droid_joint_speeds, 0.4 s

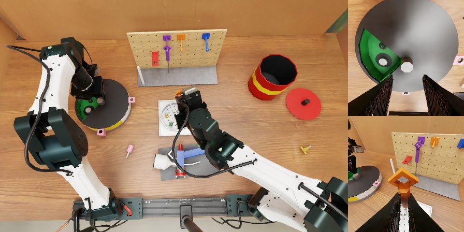R joints 45 81 40 19 19 9, 340 6 197, 86 38 -35, 40 -92 -2, 13. L joints 10 123 108 -78 0 7, 398 321 114, -4 -2 -100, 6 -100 2, 49. Camera 68 26 801, 34 0 -94, -3 -100 -1

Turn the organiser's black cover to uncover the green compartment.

[0.01, 0.01, 0.01, 0.00, 0.01, 0.01, 1.00, 0.00, 0.02, 0.03, -0.03, 0.01, 0.00, 0.48]
